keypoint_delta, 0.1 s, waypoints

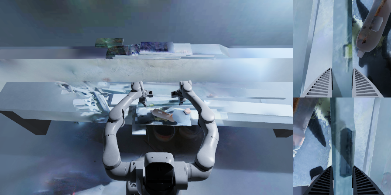R 286 1331 826, 5 98 17, -5 -16 99, 49. L -34 1329 810, 16 98 12, 5 11 -99, 51. Camera 1451, -2 83 55, 100 2 0

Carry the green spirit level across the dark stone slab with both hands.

R493451495498492544502506461 L493453501498496539502505461
